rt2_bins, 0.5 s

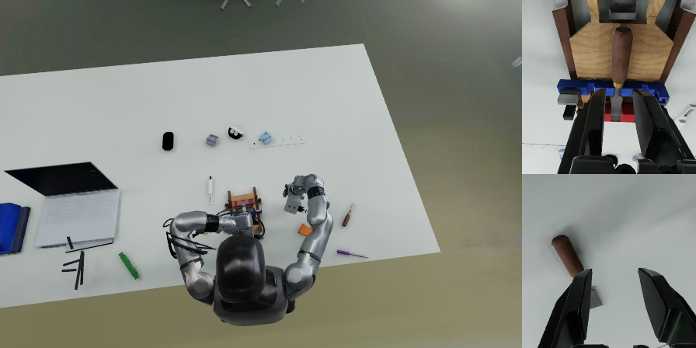R 327 -178 59, 2 13 -99, 36 92 13, 39. L 240 14 80, 24 2 -97, -8 100 0, 22. Camera 24 -35 1083, 38 -3 -93, -7 -100 0

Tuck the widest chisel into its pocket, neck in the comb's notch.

0 128 112 124 112 114 157 134 128 128 128 128 128 127 186
